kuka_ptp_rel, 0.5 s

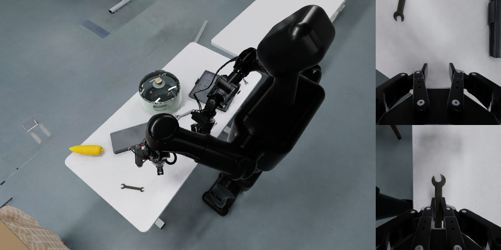R joints 73 2 -11 81 -105 29 5, 255 105 65, -1 53 -85, 100 1 0, 12. L joints -109 32 74 -102 -26 -3 8, 307 323 93, 15 -2 -99, 77 -63 13, 43. Camera -53 507 1113, 34 -37 -86, -75 -66 -1

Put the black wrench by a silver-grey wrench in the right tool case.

R: PTP_REL {A1 -0.75, A2 -7.01, A3 -1.09, A4 4.79, A5 -0.54, A6 -1.83, A7 -0.37}
R: GRIP(0.0)
L: PTP_REL {A1 3.45, A2 0.71, A3 2.85, A4 7.77, A5 7.95, A6 -6.70, A7 -1.45}
L: GRIP(43.9)
